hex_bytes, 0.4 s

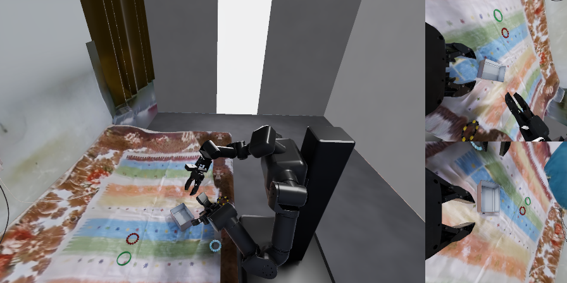R -164 1033 970, -46 81 -36, -61 1 80, 30. L -94 1022 751, -52 75 41, 64 2 77, 31. Camera 1173, 0 54 84, 100 0 0

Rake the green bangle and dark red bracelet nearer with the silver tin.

58284E4327F88057FEA3C8BA9BCABE64E6DE98EA1C
